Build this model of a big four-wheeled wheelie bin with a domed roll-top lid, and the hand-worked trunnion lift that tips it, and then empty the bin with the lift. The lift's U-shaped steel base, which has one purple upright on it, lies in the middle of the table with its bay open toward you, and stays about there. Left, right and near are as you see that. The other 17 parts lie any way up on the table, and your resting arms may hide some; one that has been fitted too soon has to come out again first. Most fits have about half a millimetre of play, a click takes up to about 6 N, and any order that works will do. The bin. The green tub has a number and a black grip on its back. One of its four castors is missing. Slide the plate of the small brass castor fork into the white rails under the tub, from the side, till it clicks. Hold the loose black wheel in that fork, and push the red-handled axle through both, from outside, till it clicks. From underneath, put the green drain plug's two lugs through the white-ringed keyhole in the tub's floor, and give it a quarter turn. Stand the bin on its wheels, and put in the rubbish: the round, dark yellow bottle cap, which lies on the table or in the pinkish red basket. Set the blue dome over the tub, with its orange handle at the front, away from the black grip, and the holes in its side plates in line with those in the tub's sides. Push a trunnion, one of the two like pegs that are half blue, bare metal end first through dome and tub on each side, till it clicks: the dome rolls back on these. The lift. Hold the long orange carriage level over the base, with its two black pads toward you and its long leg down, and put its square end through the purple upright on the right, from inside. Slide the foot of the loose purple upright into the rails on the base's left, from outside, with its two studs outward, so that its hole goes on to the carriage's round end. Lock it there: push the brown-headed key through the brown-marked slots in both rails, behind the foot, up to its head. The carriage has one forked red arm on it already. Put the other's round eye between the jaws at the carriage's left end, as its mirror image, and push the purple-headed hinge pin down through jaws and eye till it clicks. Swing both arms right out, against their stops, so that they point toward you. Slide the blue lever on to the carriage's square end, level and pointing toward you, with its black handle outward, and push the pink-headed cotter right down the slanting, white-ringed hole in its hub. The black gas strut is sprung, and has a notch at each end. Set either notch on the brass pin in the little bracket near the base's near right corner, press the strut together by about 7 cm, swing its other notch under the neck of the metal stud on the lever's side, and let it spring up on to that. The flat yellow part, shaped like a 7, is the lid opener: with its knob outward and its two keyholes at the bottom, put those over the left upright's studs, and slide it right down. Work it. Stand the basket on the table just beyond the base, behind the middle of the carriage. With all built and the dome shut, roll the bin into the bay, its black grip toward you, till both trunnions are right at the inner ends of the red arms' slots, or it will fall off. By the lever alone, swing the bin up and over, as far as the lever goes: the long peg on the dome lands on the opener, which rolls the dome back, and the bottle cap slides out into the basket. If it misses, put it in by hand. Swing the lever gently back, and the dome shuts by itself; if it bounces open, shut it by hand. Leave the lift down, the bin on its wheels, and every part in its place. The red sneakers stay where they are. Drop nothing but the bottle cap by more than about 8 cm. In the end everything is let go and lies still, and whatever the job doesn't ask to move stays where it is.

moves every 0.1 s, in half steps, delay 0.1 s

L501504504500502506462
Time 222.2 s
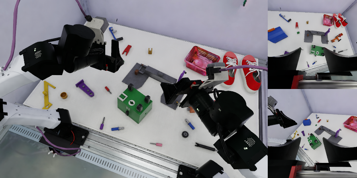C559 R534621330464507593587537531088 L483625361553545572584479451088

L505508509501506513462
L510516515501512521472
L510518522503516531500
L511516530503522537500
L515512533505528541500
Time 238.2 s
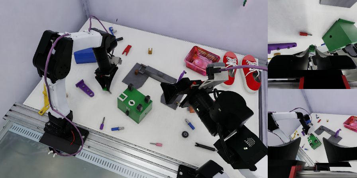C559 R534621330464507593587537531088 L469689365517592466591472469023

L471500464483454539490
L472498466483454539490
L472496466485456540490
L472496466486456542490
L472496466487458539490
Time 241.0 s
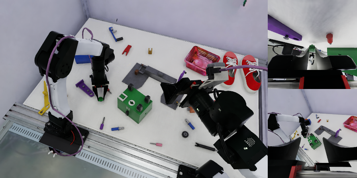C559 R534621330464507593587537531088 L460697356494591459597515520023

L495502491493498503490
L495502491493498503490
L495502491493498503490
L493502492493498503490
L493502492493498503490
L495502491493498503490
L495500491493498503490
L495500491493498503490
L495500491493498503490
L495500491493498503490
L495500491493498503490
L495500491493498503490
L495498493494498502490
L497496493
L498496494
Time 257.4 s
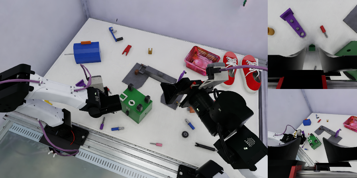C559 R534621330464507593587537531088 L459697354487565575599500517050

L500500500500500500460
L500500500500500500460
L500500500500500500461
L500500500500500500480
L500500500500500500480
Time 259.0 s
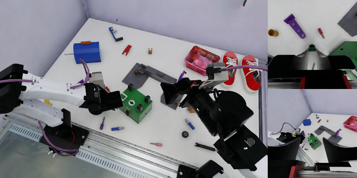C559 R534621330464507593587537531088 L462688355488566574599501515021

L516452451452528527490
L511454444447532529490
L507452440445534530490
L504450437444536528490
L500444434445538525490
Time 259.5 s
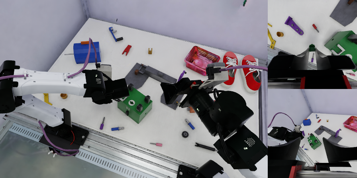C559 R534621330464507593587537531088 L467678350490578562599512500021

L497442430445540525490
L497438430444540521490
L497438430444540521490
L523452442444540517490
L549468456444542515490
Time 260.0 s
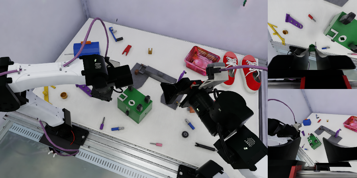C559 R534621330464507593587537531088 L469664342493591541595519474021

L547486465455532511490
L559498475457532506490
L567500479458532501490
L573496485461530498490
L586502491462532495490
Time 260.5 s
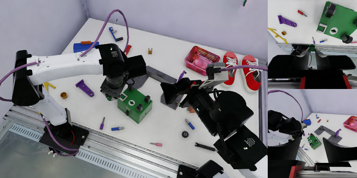C559 R534621330464507593587537531088 L481663341492597524588519455021

L584508491461532493490
L569504491467526491490
L564506493469524491490
L558506489470522490490
L558502491473520487490
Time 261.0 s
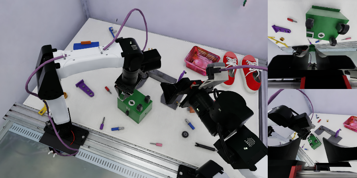C559 R534621330464507593587537531088 L491666343493599513581513443021

L550510490476518488490
L541512489479516489490
L539512490481514488490
L539510490482510487490
L534510489485508489490
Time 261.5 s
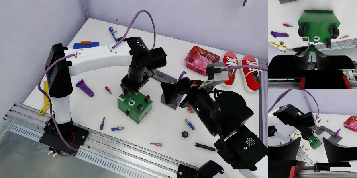C559 R534621330464507593587537531088 L496668344494600506577508437021

L527512487487506488490
L525512486489504489490
L522514485488504490490
L516518485488504492490
L513516482487504494490
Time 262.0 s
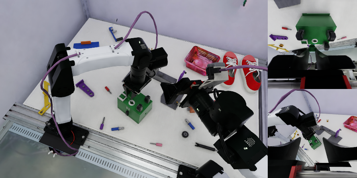C559 R534621330464507593587537531088 L498670345497600505576505435021

L511512483487504494490
L513506482487504494490
L511506483487502494490
L511506483487502494490
L511506483487502494490
L511506483488502496490
L510506481488502496490
L510506481488502496490
L510506481488502496490
L510506481488502496490
L510506481488502496490
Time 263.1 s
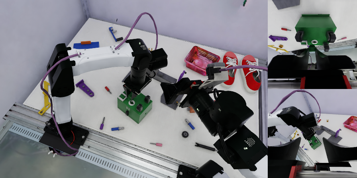C559 R534621330464507593587537531088 L499671345498600505576505435021

L509506484488502496490
L506506487490502497490
L503504492493502498490
L500502496
hold
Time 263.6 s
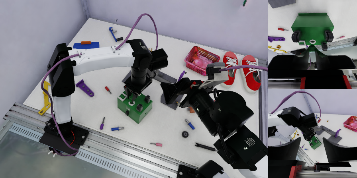C559 R534621330464507593587537531088 L500672343499600501576501435021

hold
hold
L500506500
L500508500
L499512498
L501514497
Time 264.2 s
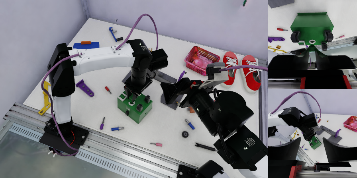C559 R534621330464507593587537531088 L500672343499600500576501435021

L502512499
L504510499
L504506499
L502504499
hold
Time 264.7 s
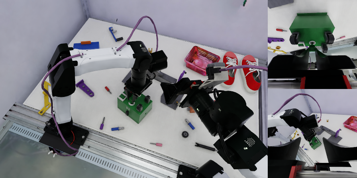C559 R534621330464507593587537531088 L500674343499600500576500435021

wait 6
L502500499
hold
hold
L502500499
L502500499
L502502499
L502504499
L500506500
L500506500
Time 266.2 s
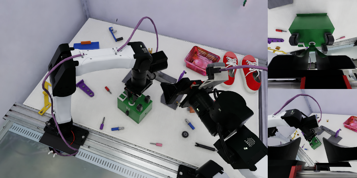C559 R534621330464507593587537531088 L500675343499600500576500435021

L500506500
L500506500
L500508500
L500508500
L502506499
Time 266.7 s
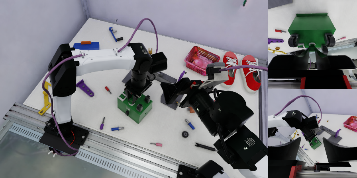C559 R534621330464507593587537531088 L500676343499600499576500435021

L502506499
L500506500
L500508500
L500504500
hold
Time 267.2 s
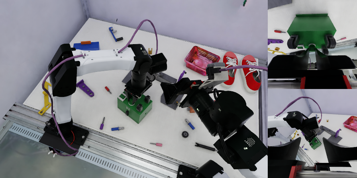C559 R534621330464507593587537531088 L500677343499600499576500435021

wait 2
L500504500498500501490
L500508500495498504490
L500508500495498504490
L499506503
L501504502
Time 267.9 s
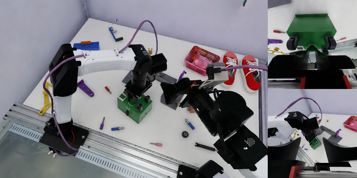C559 R534621330464507593587537531088 L500678343499600498576500435021

L501504502
L499504503
L501504502
L501504502
L501504502
L501504502499506503490
L501504502499512503490
L500504500499522503490
L500504500499532503490
L502504499499542503490
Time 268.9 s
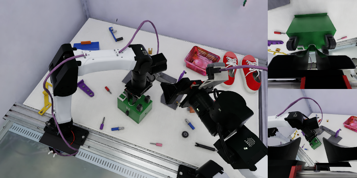C559 R534621330464507593587537531088 L500678343499600497572498430021

L503504501499552503490
L503504501501558502490
L503504501501560502490
L503504501503560501490
L503504501503562501490
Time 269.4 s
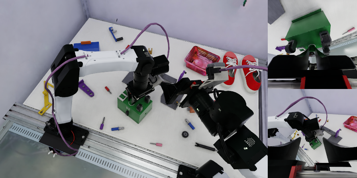C559 R534621330464507593587537531088 L500678342499600497548497412021

L503504501503562503490
L503504501501562504490
L503504501501562504490
L503504501501562502490
L503504501501562502490
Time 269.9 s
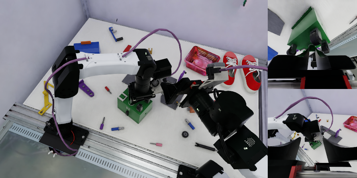C559 R534621330464507593587537531088 L501678342499600498515498401021

L500504500503562501490
L500504500503562501490
L502504499502562499490
L500504500502562499490
L498504501502562499490
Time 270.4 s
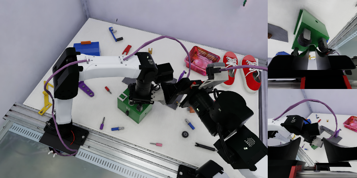C559 R534621330464507593587537531088 L501678341497600498481498402021

L498504501502562499490
L499504498502564499490
L500504500502562499490
L498504501501562497490
L498504501501554497490
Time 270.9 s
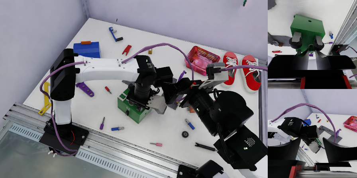C559 R534621330464507593587537531088 L501678341497600499452498412021

L501504502501546497490
L501504502502532499490
L501504502502520499490
L499504503502512499490
L499504503502508499490
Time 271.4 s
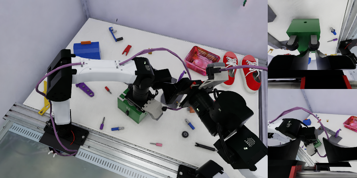C559 R534621330464507593587537531088 L501678341498600499435498424021

L499504503
L499504503
L499504503
L499504503
L499504503
L499504503
L499504503502504499514
L499504503502504499510
L498504501502504499509
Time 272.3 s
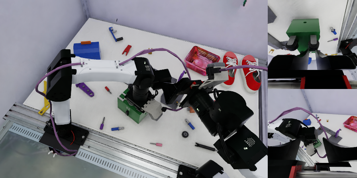C559 R534621330464507593587537531088 L501678341498600500433498425031

hold
L501496502
L501496502
L501496502
L501494502
L501496502
L501496502
L501496502
L500496500
L500496500
L500496500
L500496500
L500496500
L500496500
L500496500
L500496500
L500496500
L500496500
L500496500
L500496500
hold
hold
L500496500
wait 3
L500480500
L502462499
L507436506501496497521
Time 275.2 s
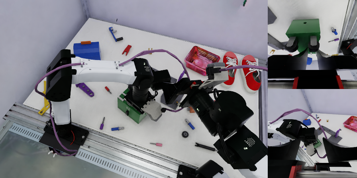C559 R534621330464507593587537531088 L500678341498600500433498426031

L516414513504490494521
L524434534509478490516
L526466552512464491500
L527498565514454491500
L534510577515446488500
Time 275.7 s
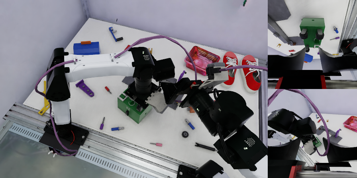C559 R534621330464507593587537531088 L505666346506600505439508421051

L544516582517444483500
L553516583518444480500
L556514586519444476500
L558512589518444474500
L554512591518444474500
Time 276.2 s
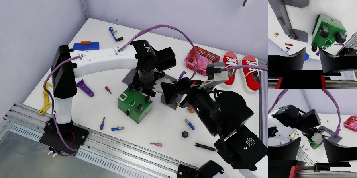C559 R534621330464507593587537531088 L510668357511598516462519409051

L551510594518444474500
L549508595517444472500
L547508596519444471500
L544506599518444469500
L542506600518444469500
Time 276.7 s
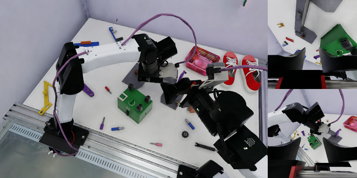C559 R534621330464507593587537531088 L515668373518593531496532405051

L541504602518444468500
L539504603520444467500
L535502604520444467500
L533502605520444467500
L532500606519444465500
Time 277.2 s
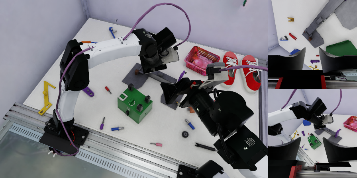C559 R534621330464507593587537531088 L518668386521588543524538411051

L529498609521444464500
L522498609520444462500
L520496610522444462500
L519494611522446462500
L517492611524446461500
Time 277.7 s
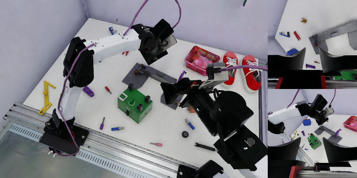C559 R534621330464507593587537531088 L519667402520580556553539425051

L515490612523446459500
L510490612523446459500
L511496607523446459500
L513502602525446458500
L524528581524448457500
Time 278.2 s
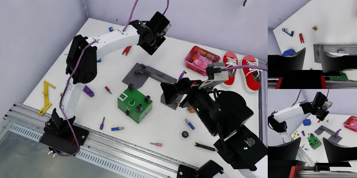C559 R534621330464507593587537531088 L518666418516570570579533449051

L537548563524448457500
L543566546523450455500
L541584534523448455500
L537586524522452457500
L538576520522456457500
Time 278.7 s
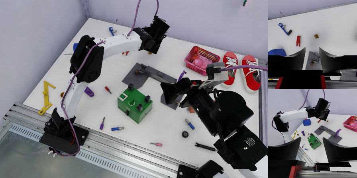C559 R534621330464507593587537531088 L522676424510560580594520474051

L532560522522460457500
L524548525521462460500
L517536523518470469500
L514534527514476475500
L510536526512480481500
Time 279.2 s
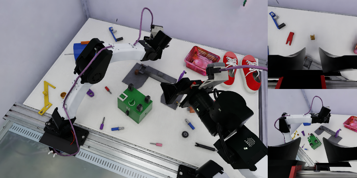C559 R534621330464507593587537531088 L526683424506551586599505490051

L508540527511482483500
L504542526508486488500
L500542528506488493500
L499538530504490494500
L500530528504490494500
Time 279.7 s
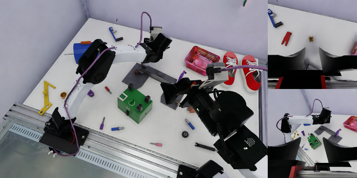C559 R534621330464507593587537531088 L527686426506549587600501493051

L502526527504490494500
L501520530506490493500
L501514532506490493500
L501508532508490493500
L502506529507492491500
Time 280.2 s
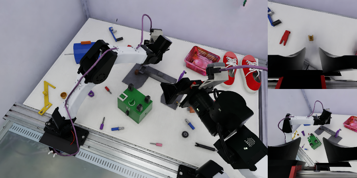C559 R534621330464507593587537531088 L527689426505550586600502493051

L502504527507492491500
L502504527507492491500
L501506525506492493500
L501508525506492493500
L501508525506492493500
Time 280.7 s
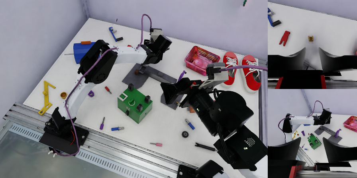C559 R534621330464507593587537531088 L527688427506549587600501493051

L501508525506492493500
L501508525506492493500
L501508525506492493500
L500506522504492494500
L499502515505494496500
L501496508503496497500
L503492503
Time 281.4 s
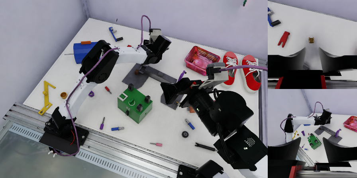C559 R534621330464507593587537531088 L527690430504548588600500496051

L503494503
L503494501
L503494501
L503494501
L503494501
L503494501
L503494501
L503494501
L503496501
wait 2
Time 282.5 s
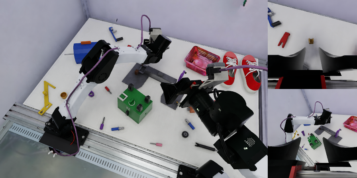C559 R534621330464507593587537531088 L527689430504547588600499496051

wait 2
L499502503497500499500
L497502508
L495506515494500500500
L493514522490502502500
L493524526489502504500
L494532524489504504500
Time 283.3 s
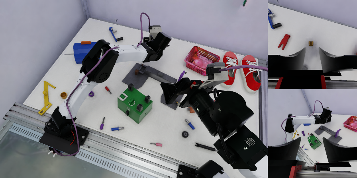C559 R534621330464507593587537531088 L527687433503546589600497498051

L496532512489506504500
L500532506491508504500
L505526507491508504500
L507520506493508503500
L505520509493508503500
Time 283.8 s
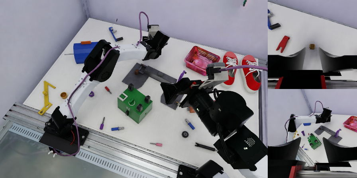C559 R534621330464507593587537531088 L527691438502548588600496499051

L499522509493506505500
L500520506493508505500
L500522506493508505500
L501520504494508507500
L503518503494508507500
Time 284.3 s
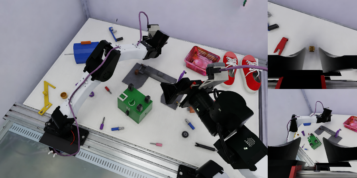C559 R534621330464507593587537531088 L527693440502548588600496500051

L503516503494508507500
L499514498494508507500
L499514496494508507500
L498514494494508507500
L498512494493508505500
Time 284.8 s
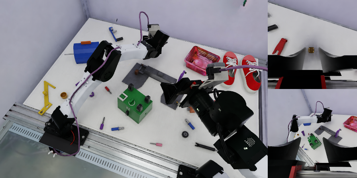C559 R534621330464507593587537531088 L527693441502548588600496500051

L498514494493508505500
L498514494493508505500
L500514494493508505500
L500512494494508507500
L500512494494508507500
L500512494493508505500
L500512494493508505500
L500512494493508505500
L500512494493508505500
L500514494494508507500
L498512494494508507500
L498510494496506506500
L498508494495504504500
L498508494
